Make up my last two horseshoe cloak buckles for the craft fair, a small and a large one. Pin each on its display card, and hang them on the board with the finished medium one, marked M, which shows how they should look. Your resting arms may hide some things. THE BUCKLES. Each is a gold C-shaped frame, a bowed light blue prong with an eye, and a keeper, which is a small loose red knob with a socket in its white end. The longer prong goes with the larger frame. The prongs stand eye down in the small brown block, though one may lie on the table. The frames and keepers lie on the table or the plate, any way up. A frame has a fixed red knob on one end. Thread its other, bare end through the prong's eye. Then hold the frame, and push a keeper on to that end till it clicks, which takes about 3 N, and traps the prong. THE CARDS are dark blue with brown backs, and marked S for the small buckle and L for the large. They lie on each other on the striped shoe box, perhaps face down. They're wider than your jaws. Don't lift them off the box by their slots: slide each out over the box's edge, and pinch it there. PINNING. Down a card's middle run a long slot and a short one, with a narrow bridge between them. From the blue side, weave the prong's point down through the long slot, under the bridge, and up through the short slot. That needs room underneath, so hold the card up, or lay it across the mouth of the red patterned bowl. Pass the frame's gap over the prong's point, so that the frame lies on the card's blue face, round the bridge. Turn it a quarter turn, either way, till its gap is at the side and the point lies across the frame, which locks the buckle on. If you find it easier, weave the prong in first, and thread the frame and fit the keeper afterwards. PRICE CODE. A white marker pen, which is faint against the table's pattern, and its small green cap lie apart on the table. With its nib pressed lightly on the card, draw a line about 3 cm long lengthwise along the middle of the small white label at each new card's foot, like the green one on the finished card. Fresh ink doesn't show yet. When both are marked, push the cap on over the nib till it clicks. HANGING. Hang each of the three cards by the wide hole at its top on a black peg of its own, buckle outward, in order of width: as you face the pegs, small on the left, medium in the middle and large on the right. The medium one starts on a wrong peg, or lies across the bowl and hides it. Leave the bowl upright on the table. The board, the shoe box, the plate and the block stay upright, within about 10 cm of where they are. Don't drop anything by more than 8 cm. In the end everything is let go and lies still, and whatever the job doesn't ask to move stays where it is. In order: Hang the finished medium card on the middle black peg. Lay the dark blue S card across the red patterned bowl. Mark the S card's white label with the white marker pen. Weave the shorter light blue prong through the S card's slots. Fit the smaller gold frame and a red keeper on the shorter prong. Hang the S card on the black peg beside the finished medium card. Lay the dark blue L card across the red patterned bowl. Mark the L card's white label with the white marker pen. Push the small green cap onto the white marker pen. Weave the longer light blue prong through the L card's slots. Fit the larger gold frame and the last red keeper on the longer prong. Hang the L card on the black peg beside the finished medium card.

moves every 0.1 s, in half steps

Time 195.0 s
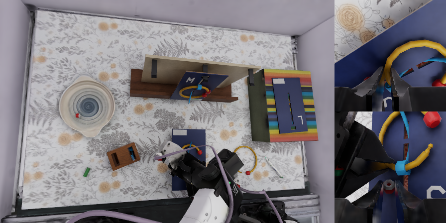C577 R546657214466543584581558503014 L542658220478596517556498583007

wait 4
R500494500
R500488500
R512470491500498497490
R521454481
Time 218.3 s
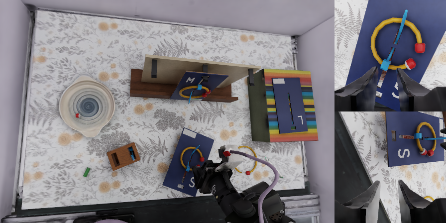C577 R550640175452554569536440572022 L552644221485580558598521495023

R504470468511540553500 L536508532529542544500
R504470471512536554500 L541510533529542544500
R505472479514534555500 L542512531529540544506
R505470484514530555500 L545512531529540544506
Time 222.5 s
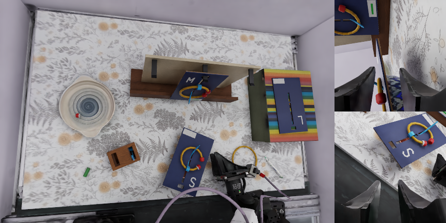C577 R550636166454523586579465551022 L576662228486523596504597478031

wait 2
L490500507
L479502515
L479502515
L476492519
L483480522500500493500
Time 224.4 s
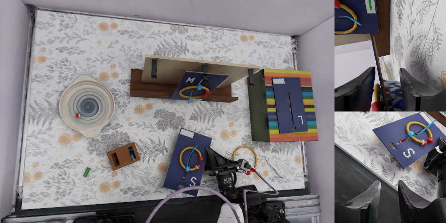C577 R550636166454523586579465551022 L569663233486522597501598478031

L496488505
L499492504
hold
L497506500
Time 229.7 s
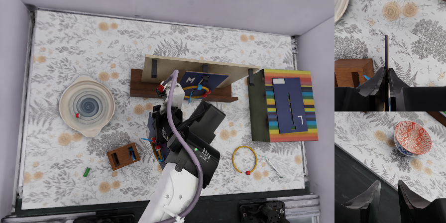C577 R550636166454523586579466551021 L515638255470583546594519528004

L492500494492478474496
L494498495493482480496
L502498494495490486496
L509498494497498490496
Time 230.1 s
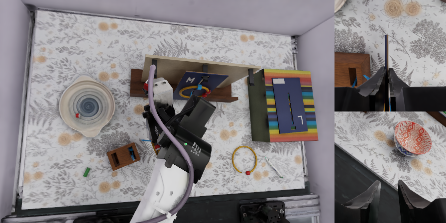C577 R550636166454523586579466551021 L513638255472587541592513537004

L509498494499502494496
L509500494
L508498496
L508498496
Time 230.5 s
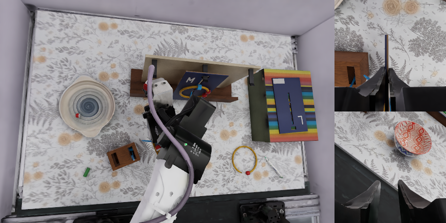C577 R550636166454523586579466551021 L513638254473587541592511537004

L505500496
hold
hold
hold
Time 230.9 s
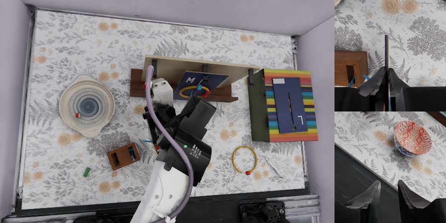C577 R550636166454523586579466551021 L514637254474587541593510537004

L500504500
L500504500
L500506500
L499506502
L499504502
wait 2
L493504500494488491496
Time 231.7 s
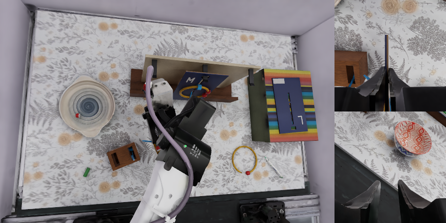C577 R550636166454523586579466551021 L514638254474588541593510537004

L486508499491476481496
L482512497486466472496
L477512498483458470496
L479514495481454469496
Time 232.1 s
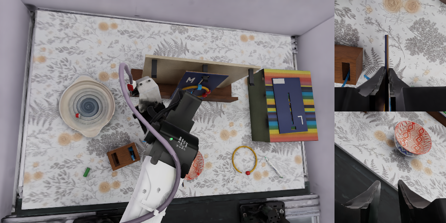C577 R550636166454523586579466551021 L510639255479592534587502549004

L488514493479454467496
L494516495479454465496
L496518499478454466496
L497522500475454467496
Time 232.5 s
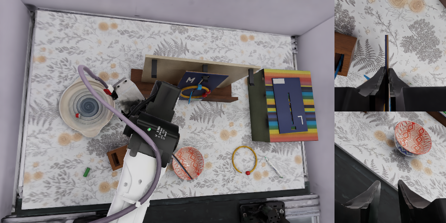C577 R550636166454523586579466551021 L508640254487596524574493567004

L499524502475454467496
R498488526496506502500 L502522501475458469496
R497476555492510501500 L503518500476460472496
R495466574486512502500 L504516501477464473496
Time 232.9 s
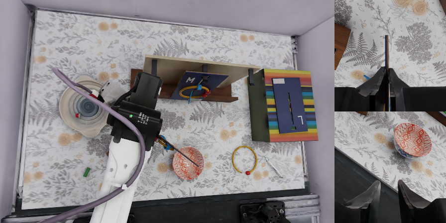C577 R549633170456524586581470550021 L506643255495599515559491580004

R498468590486512499500 L506516502477466473496
R499480586486508495500 L503516502476466475496
R491492576487504490500 L503516502478466476496
R488494573487500490500 L503516502478466476496
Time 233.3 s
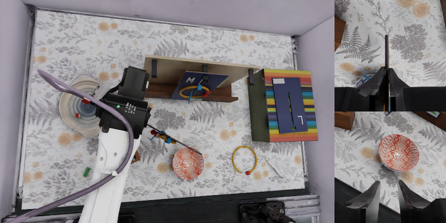C577 R550625185462529588586477545021 L505645256503600508546491588004

R485494574488498493500 L504514501476466475496
R488494573488496496500 L503516500475466474496
R485490574490494500500 L502520501472466474496
R482490574492492501500 L503518502472466474496
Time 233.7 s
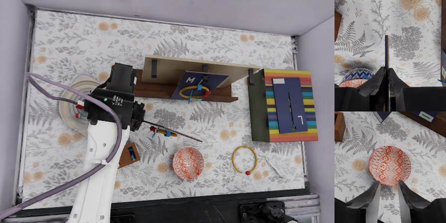C577 R551620198465534587588481543021 L504647257512599502532494595004

R481490573493490502500 L506516502473468475496
R482488574498488503500 L505512504475468474496
R481486576498484506500 L505512504475466474496
R481486573501484508500 L505512504473466473496
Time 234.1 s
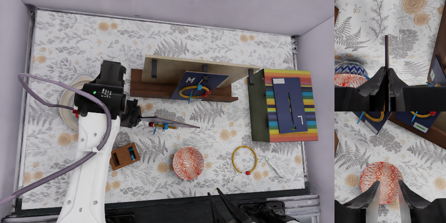C577 R552617210465534587589483543021 L503649258519598497520499598004

R480480575503482510500 L504514505473466473496
R477478575507482510500 L504514505471466471496
R478478573509480512500 L505512506471466471496
R480476577512480511500 L505512506471466471496
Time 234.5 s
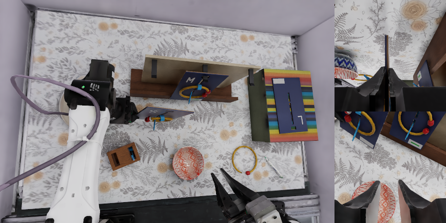C577 R553612225461531587589486544021 L501652260529595493504506600004

R481474576515480514500 L505510506471466471496
R481470576516480515500 L505508506471468471496
R481468576518480516500 L504508511473470473496
R483466577518478516500 L506506512475472474496
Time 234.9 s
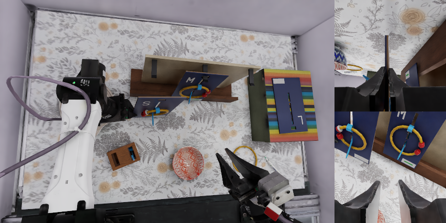C577 R555607237458523588588489546021 L500654262537592490492514599004

R481470573519478514500 L506504512476474475496
R476484552516480509500 L510500507479478477496
R473492543514480508500 L510496507481484481496
R474496535512480507500 L511494508485490484496
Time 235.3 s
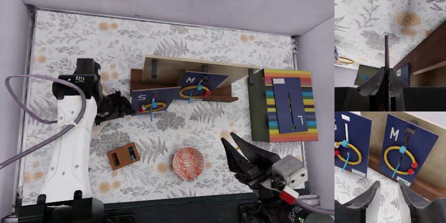C577 R556603246454516587587490548021 L499655264542590489486518597004

R481496539512484507500 L513494510486492485496
R484498538511486506500 L511496506485492486496
R480502530509486504500 L512496501485492486496
R479504525509486504500 L510496500485494486496
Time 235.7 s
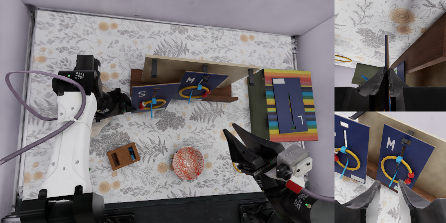C577 R557601251451512587586490550021 L499655266543590490485518597004

R481502523509488504500 L511496498487494488496
R483498522509488504500 L511498498487494488496
R485500524509490504500 L511498498487494488496
R486502522508490503500 L511498498487494488496
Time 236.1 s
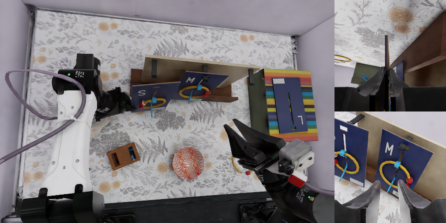C577 R557600254450510586586490551021 L499655267543590490485518597004

R482502517508490503500 L511498498487494488496
R482502511505490504500 L511498496485494486496
R481502509505492504500 L511498496485494486496
R482502507505492504500 L512498494487494488496
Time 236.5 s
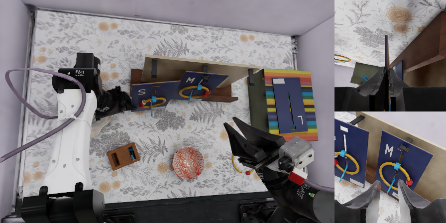C577 R557600255449509585585490552021 L499655267543589489485519597004

R484502508505492504500 L512498494487494488496
R484502508505494504500 L509498494488494489496
R487502508505494504500 L505496496490496493496
R490502503504496501500 L502496497495498496496
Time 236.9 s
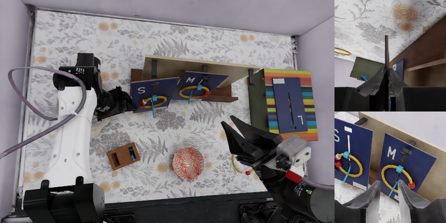C577 R555601256447508584584491554021 L501655267548587486484524596004

R494500501 L501496498
hold
R500506500
R503510500
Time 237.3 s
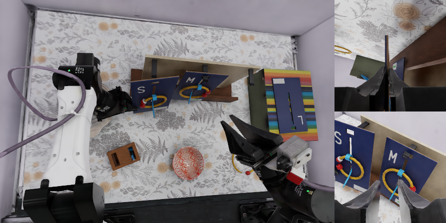C577 R554600256446506584583490554021 L501655266548586485484525595004

R503508500
R501506498
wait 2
L498502503
L495502506
L494504511500500500496
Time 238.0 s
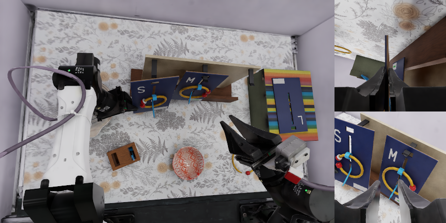C577 R555601256446506584583490554021 L501654267548586485484525595004

L493504512
L494508508
L496510502
L496508499
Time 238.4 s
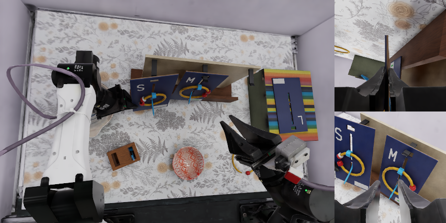C577 R555601256446506584583490554021 L501654268548587486483525596004

L497506500
L497506500
L497506500
L498504499
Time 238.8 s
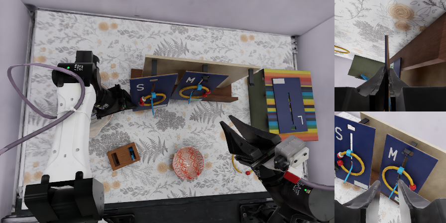C577 R555601256446507584583490554021 L500655268548586485483526595004

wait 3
L499500504
L500500507
L500500510
L502502511
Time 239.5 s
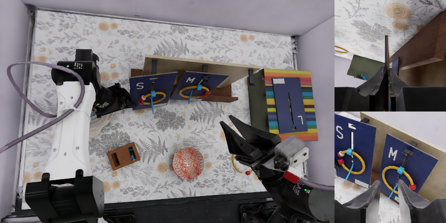C577 R555601256446507584583490554021 L500655269548586486483525595004

L502502511
L502502511
L502502507
hold
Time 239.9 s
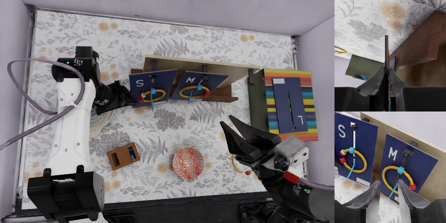C577 R555601256446507584583490554021 L500655271548586486483525595004

hold
hold
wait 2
L501502506
L503504510500502500496
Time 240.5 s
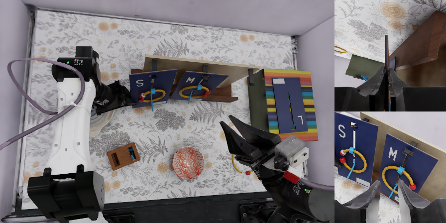C577 R555601256446507584583490554021 L500655272548586485483526595004

L502506514503504500496
L502506514
L500506513
L500506513504504501496
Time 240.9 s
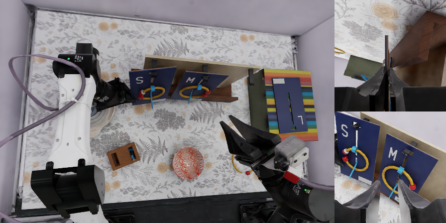C577 R555601256446507584583490554021 L500657274548586486484525596004

L500506513504506501496
L500506513504506501496
L499504512504506501496
L499504504
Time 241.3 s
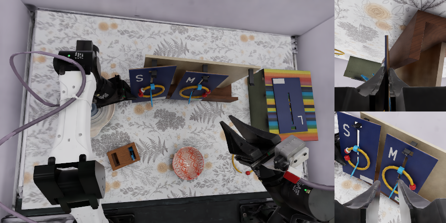C577 R555601256446507584583490554021 L500657276548587486486523596004

L500502500502502501514
L500502500502502501508
L500502500502502501507
hold
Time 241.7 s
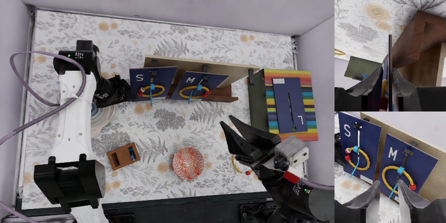C577 R555601256446507584583490554021 L500657276548586486486523596012

hold
hold
hold
L497502500500500503512
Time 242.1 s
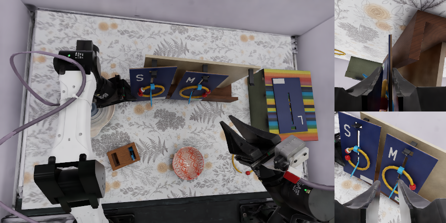C577 R555601256446507584583490554021 L500657276548586486487523596012

L499502502500500503512
L497502500500500503509
hold
hold
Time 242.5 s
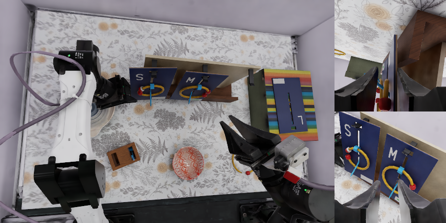C577 R555601256446507584583490554021 L500657276548586486487523596023

hold
hold
hold
hold
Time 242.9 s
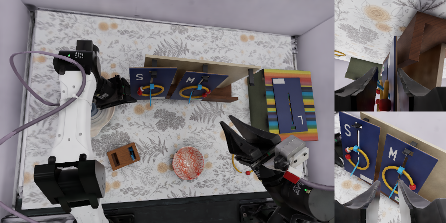C577 R555601256446507584583490554021 L499658276547587486487523596023

hold
L487498500
L476496499
L476496499
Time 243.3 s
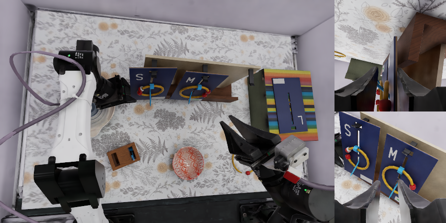C577 R555601256446507584583490554021 L499658276547587487487522597023

L471496499
L468496496
L469498495
L476500492
